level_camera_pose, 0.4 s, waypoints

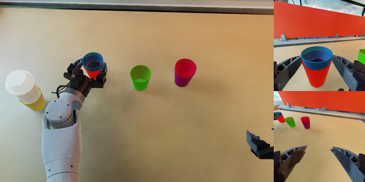R 368 671 237, -18 60 78, 98 1 22, 79. L -161 736 534, 31 14 94, 95 0 -31, 75. Camera 813, 0 87 49, 100 0 0
R592668309482560578598501522079 L460684384531514594595500469075

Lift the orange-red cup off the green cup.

L459683384531514594595500469034
